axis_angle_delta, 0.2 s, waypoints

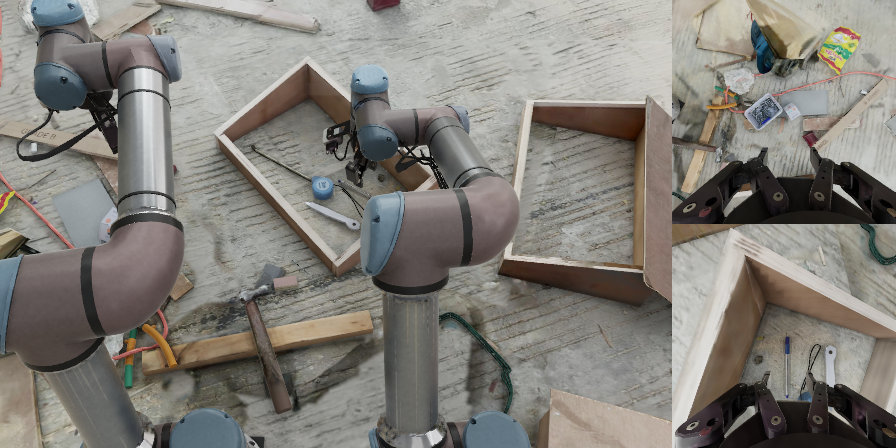R 672 -35 80, -1 0 -100, -84 54 1, 58. L 562 480 336, 0 0 -100, 86 51 0, 69. Camera -289 24 1305, 56 1 -83, 1 -100 0

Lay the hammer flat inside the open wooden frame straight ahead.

right position: 0.1 0.1 1.2; rotation: 0.12 -0.99 0.00 0.3
left position: 0.0 0.0 0.0; rotation: -0.39 0.66 0.65 0.1; gripper: 6.9
